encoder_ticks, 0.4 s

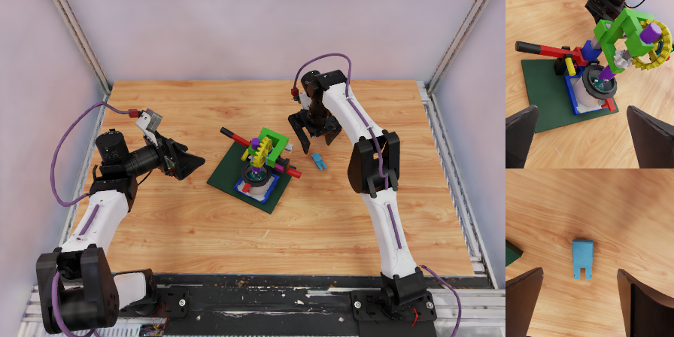R joints 19 147 142 -78 -1 -6, 456 -146 58, 9 6 -99, 42 -91 -1, 75. L joints 7 69 38 12 58 -8, 322 197 214, 61 -78 -17, -68 -62 41, 87. Camera -172 22 954, 52 2 -86, 1 -100 -2
2265,3723,3660,1158,2035,1984,75,2128,2830,2477,2186,2704,1958,87

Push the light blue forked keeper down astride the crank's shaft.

2263,3736,3676,1124,2039,1999,76,2129,2830,2477,2186,2704,1958,88
